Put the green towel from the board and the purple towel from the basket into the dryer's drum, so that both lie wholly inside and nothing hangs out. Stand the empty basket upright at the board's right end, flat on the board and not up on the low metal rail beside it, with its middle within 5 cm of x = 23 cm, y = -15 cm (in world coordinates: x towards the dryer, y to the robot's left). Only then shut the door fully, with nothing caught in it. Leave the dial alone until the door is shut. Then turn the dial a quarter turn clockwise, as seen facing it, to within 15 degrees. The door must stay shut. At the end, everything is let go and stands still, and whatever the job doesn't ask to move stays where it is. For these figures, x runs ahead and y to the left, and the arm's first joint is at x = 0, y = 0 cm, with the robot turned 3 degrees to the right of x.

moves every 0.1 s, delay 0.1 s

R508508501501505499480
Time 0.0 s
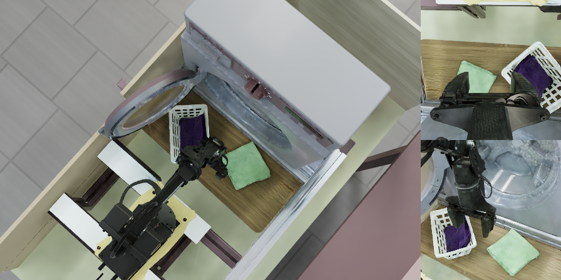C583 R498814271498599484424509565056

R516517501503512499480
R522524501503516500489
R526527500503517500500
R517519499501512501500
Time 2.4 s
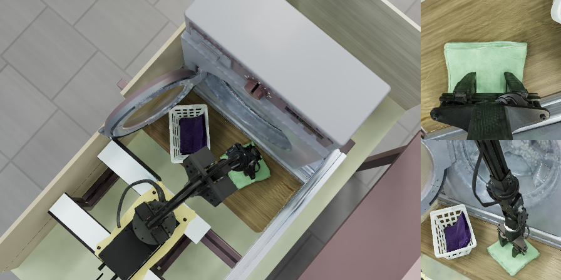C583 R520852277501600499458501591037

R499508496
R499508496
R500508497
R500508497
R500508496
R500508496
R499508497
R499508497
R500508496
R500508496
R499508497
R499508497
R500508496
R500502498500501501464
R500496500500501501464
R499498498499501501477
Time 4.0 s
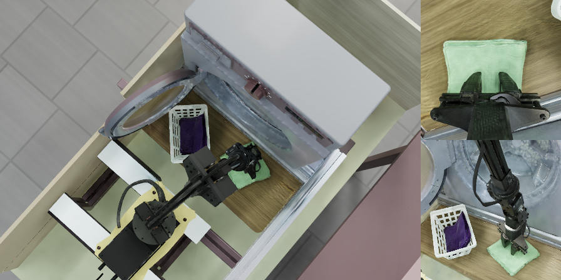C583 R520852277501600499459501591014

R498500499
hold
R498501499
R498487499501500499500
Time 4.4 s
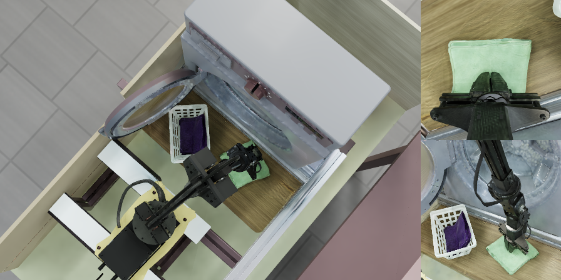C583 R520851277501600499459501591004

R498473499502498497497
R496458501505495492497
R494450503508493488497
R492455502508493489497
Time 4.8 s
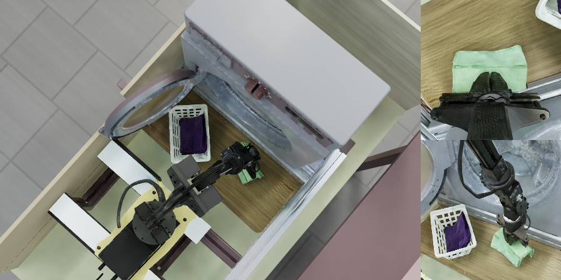C583 R520840277509600505456500590004

R493462502507494490497
R495480500504497495497
R497494499
R498501497
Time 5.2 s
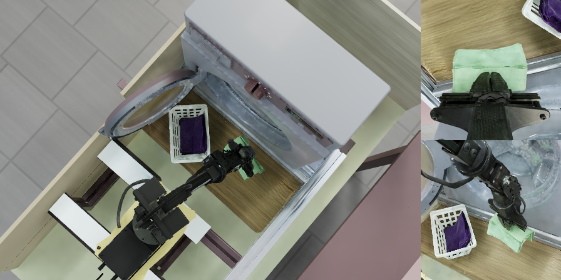C583 R518828279520597514449498586004

R498500498
R498500498
R499500498
R499501498
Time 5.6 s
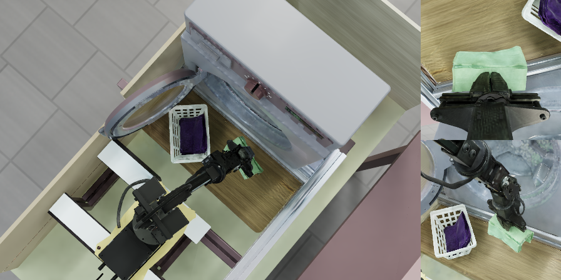C583 R518828278519597514449498586004

hold
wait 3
R496493505503495495497
R491486510506491490497
R489482513508489488497
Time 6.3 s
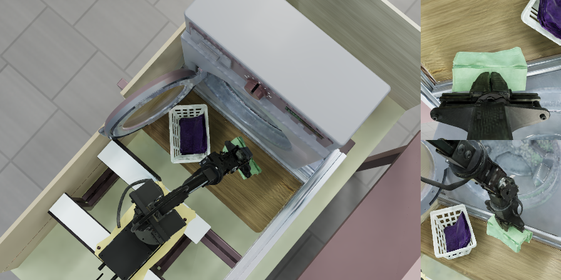C583 R517828278520597515447498585004

R488482514508487488497
R490482516508487488497
R491483518509488488497
R498486525509488488497
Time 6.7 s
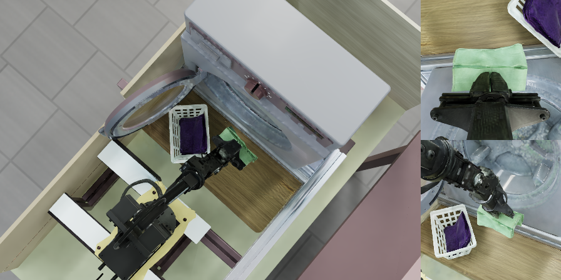C583 R513820284534588532433499574004

R504489531509488489497
R511497533506492492497
R517503533504495495497
R519506531502496497497
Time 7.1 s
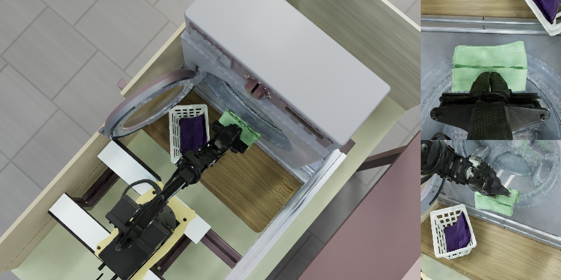C583 R515816294541579546424501565004

R520506530501497498497
R522505530
R519505526501499499497
R517505523
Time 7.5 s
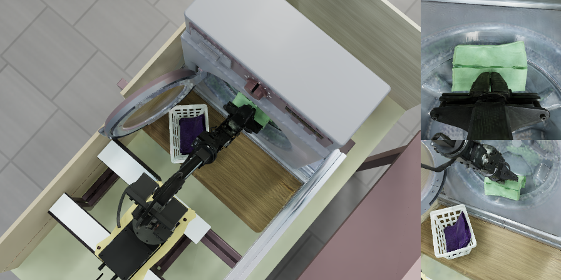C583 R523816306543576550422503563004

R516505521
R514505519
R510505513
R508504511
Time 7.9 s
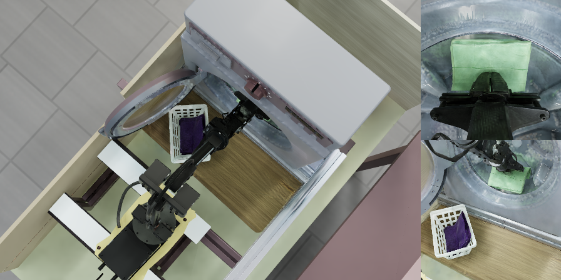C583 R530817315544574551422503563004

R507504511
R507504509
R505504507
R505504506
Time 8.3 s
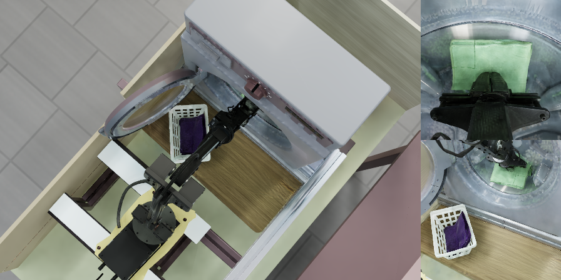C583 R533817318543574551422503562004

R505504506
R505504506
R505503506
R504504504
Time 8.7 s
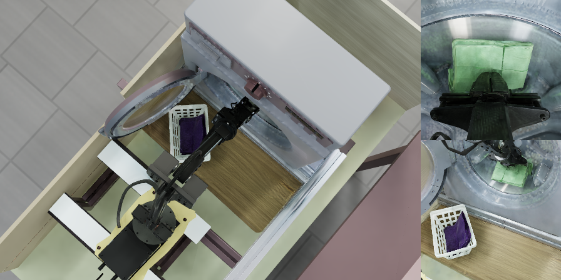C583 R535817320543575551422503562004

R502503503
R501503502
R501503502
R501503502
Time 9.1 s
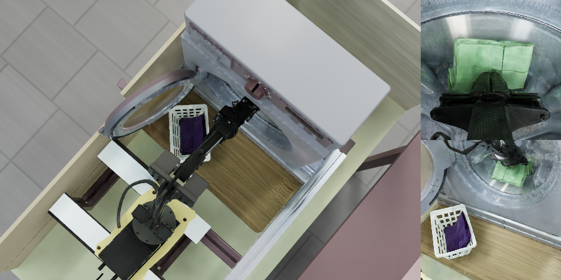C583 R535818321543575551422503562004

R501502501
R501502501
hold
hold
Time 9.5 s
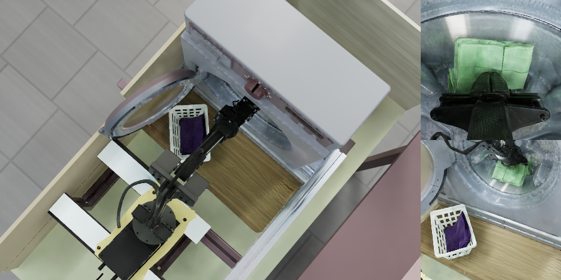C583 R535818321543575550422503562004

hold
R500501500500500500514
R500501500500500500513
R500500500500500500509
hold
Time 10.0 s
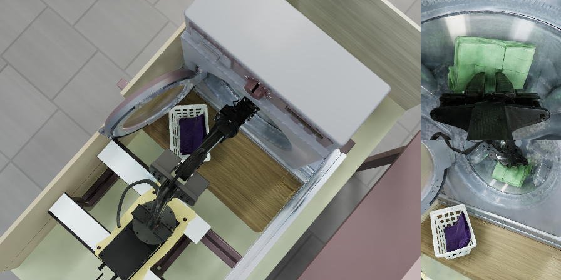C583 R535818321543575550422503562015

hold
hold
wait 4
R493491492500500500511
R486481484500500500511
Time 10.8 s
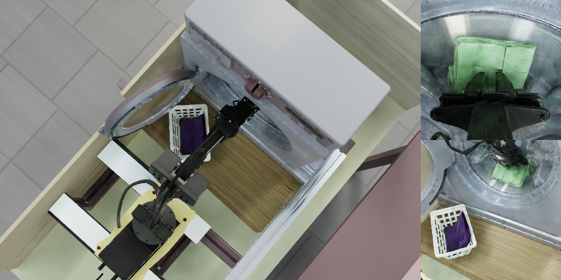C583 R535818321543575550422503562018

R480478477499500501506
R478479475
R479484477499500501500
R477490476498500503500
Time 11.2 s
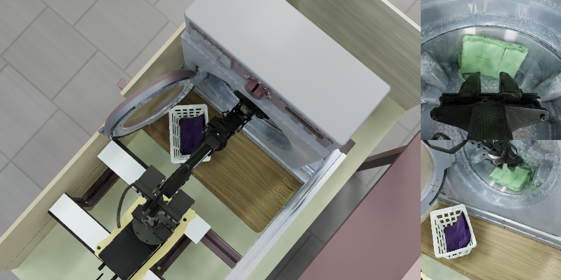C583 R528812313542577549422503562026

R475493474497501504500
R474494473497502504500
R471499477498506508500
R469503479498509511500
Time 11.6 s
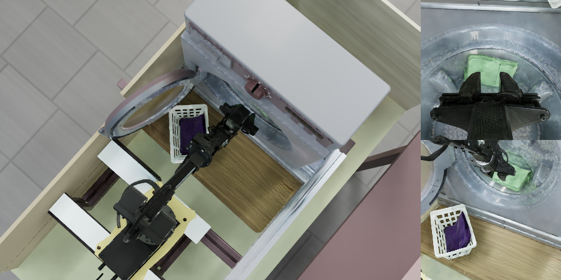C583 R518810302537582544425499566026

R473506486497511511500
R477506493498512511500
R479507496498512511500
R480508496498513510500
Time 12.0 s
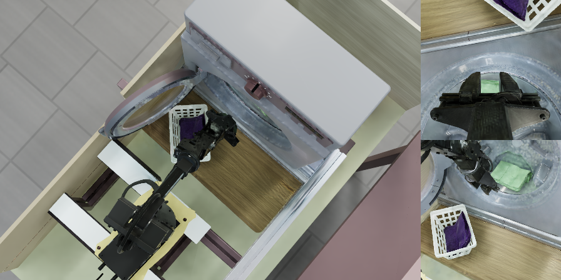C583 R508813298529589535439489579026

R480509496497513509500
R479510496496513509500
R479511496495513508500
R478512495494513508500
